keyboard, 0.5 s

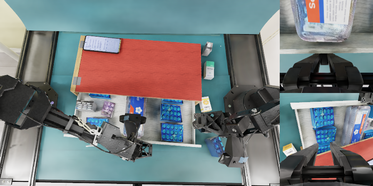R 207 623 64, -42 91 3, -91 -42 8, 21. L -29 752 -16, 2 100 0, 100 -2 -7, 12. Camera 806, 1 96 28, 100 -1 0

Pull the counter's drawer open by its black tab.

R> x1 L> a3 s44 x12
